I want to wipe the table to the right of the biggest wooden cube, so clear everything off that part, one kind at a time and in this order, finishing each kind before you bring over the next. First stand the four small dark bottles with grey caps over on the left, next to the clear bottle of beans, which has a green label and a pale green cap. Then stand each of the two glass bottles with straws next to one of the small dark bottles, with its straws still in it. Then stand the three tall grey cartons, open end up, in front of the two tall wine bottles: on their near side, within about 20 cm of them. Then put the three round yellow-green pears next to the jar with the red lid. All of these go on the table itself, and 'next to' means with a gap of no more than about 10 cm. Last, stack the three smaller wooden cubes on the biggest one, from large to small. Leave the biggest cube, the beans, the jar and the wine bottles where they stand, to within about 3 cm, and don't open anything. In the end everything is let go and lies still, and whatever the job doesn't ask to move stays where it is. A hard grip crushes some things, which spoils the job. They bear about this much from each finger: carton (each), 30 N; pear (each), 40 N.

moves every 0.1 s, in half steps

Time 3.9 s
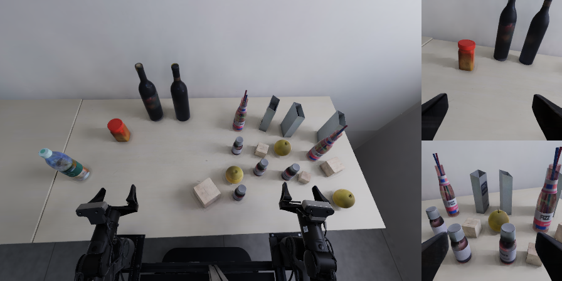C562 R574668297506523597599509492100 L420671297498529596600492505100

R501494503491500500500 L500492504490500502500
R501488507481500498500 L499482508481502505500
R505476519464498497500 L499468523466504509500
R507468529453498497500 L499456537454504510500
R510470546445498496500 L498462554451506512500
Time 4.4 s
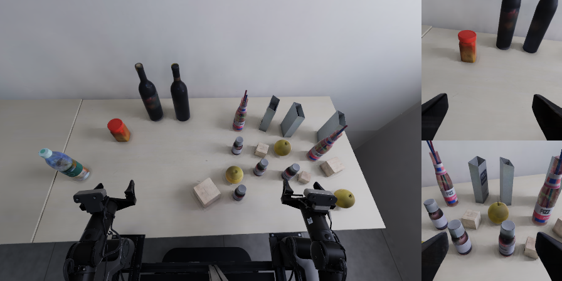C562 R574665301505542591599508491100 L420667301497548587600497505100

R514478558441498496500 L499470563450508511500
R515492557448496495500 L499486558459508508500
R513500551457496494500 L499494552466508507500
R512506547474498495500 L513498551480508502500
R512506549486500498500 L524498556487510501500
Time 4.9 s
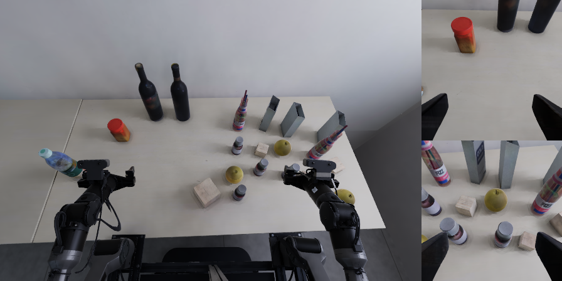C562 R576664311505567574600503491100 L420664312498569573600503499100

R515508535487502499500 L559498559489520500500
R519506521487504499500 L590496559491530500500
R525510502482510501500 L626494557491540500500
R528518486474512504500 L646494555489544500500
R525526483472512505500 L658494554488542502500
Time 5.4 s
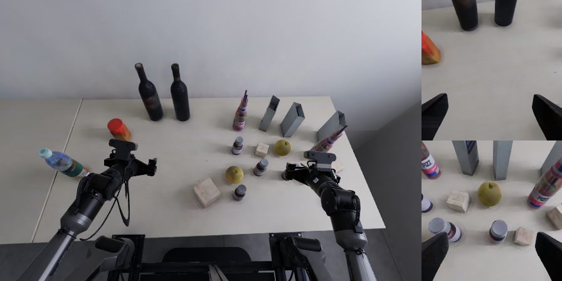C562 R580666313507575565599502486100 L441665323515576563597503475100

R522528484474512504500 L660494553490540502500
R515538500483508504500 L660498548490536502500
R514546513490506502500 L662498544490534502500
R511536514 L663500541492532503500
R509522510 L663502536492532503500
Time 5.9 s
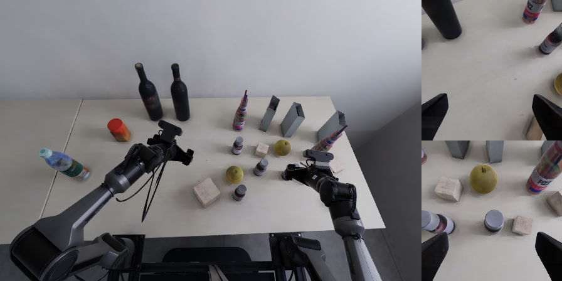C562 R582674313507582557598503482100 L474665334528580553587503450100

R507510505 L662504534494530504500
R507504503 L662506534494530504500
R506504501 L663506532495530502500
R506506501 L664506530496532500500
R504504502 L654510528498530499500
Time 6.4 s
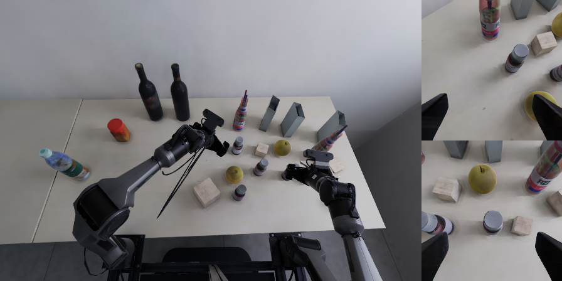C562 R582674314508582557598503482100 L506667342536582544575503433100

R502504501 L646516525498528499500
L611530520500520500500
L581540515498514499500
L543530506498506499500
L522512501
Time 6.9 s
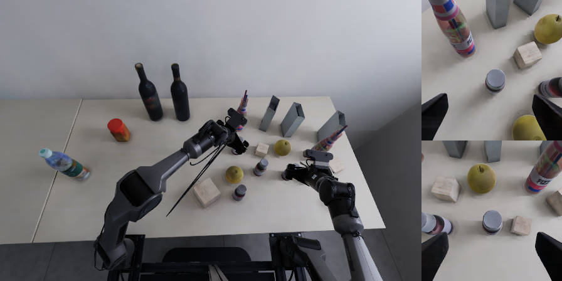C562 R583675314508582557598503481100 L524675347539583539567503426100

L512496497
L511490496
L511492496
L511494496
L508494497
